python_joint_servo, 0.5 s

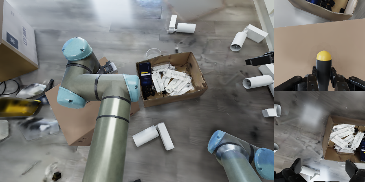R joints 45 -126 111 -94 -70 -42, 377 -365 410, 46 3 -89, -1 100 2, 88. L joints 69 -88 96 -99 -90 -122, 518 245 266, 0 0 -100, -98 -19 0, 28. Camera 215 137 862, 39 -5 -92, -31 -95 -8
right.servo_j([0.777, -2.201, 1.931, -1.648, -1.221, -0.727])
right.gripper.move(0.088)
left.servo_j([1.196, -1.528, 1.679, -1.727, -1.571, -2.122])
left.gripper.move(0.028)

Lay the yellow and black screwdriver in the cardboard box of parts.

left.servo_j([1.058, -1.526, 1.488, -1.545, -1.568, -1.958])
left.gripper.move(0.000)
